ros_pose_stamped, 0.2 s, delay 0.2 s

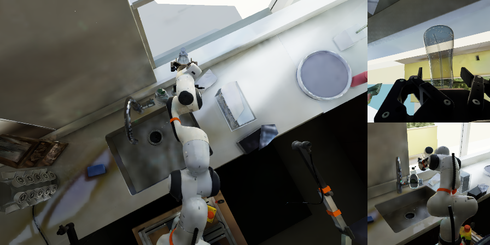R 850 -407 203, 74 -32 -60, 42 91 3, 79. Camera 384 -181 1332, 13 -6 -99, -44 -90 0
pose: {position: {x: 0.8497, y: -0.4072, z: 0.2029}, orientation: {x: 0.199, y: 0.871, z: -0.084, w: 0.441}}
gripper: {position: 0.0790}

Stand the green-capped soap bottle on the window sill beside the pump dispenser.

pose: {position: {x: 0.7243, y: -0.3638, z: 0.2134}, orientation: {x: 0.185, y: 0.885, z: -0.082, w: 0.419}}
gripper: {position: 0.0843}
